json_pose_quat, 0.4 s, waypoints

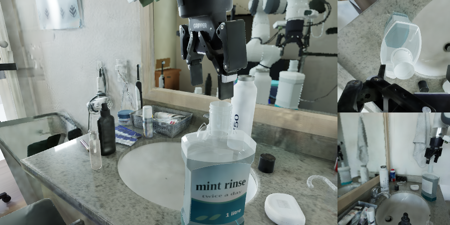R 373 -152 280, 13 -4 -99, 40 91 2, 87. Camera 85 -356 363, 65 68 -33, 72 -69 0
{"arm": {"position": [0.373, -0.152, 0.280], "rotation": [0.070, 0.207, 0.976, -0.005], "gripper": 0.087}}

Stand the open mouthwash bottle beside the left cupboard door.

{"arm": {"position": [0.374, -0.170, 0.281], "rotation": [0.069, 0.201, 0.977, -0.013], "gripper": 0.088}}
